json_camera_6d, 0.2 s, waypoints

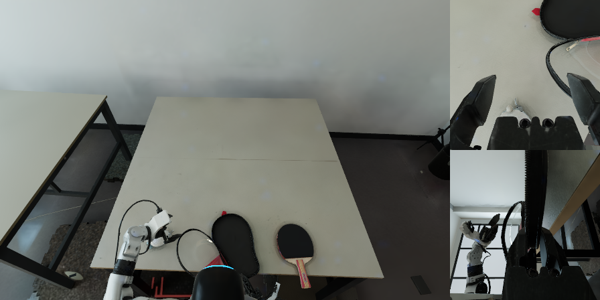R 68 497 901, -48 -64 60, 4 67 74, 14. L -202 304 926, 65 4 76, 52 70 -49, 83. Camera 1034, -1 -67 -74
{"right": {"position": [0.068, 0.497, 0.901], "rotation": [0.874, -0.382, 0.300, 0.036, 0.667, 0.744], "gripper": 0.014}, "left": {"position": [-0.202, 0.304, 0.926], "rotation": [0.548, -0.714, -0.436, 0.524, 0.700, -0.486], "gripper": 0.083}}

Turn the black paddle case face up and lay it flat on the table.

{"right": {"position": [0.064, 0.500, 0.900], "rotation": [0.874, -0.367, 0.320, 0.015, 0.677, 0.736], "gripper": 0.000}, "left": {"position": [-0.224, 0.300, 0.923], "rotation": [0.532, -0.762, -0.371, 0.571, 0.646, -0.507], "gripper": 0.084}}
